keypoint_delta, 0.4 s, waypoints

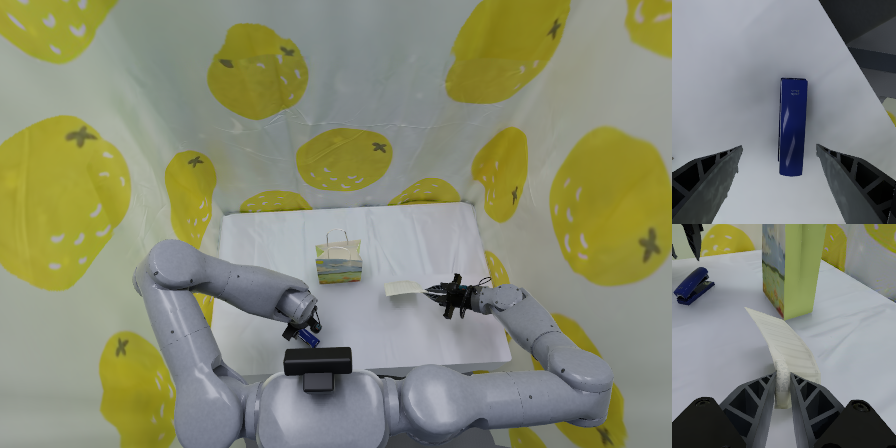R 262 1111 348, -76 56 32, 39 0 92, 8. L -132 1135 256, 1 100 0, -56 0 -83, 59. Camera 1239, -2 88 47, 100 2 0

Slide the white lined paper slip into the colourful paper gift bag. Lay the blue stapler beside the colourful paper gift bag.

R500500500504501507497501492 L498500490494499500508499501
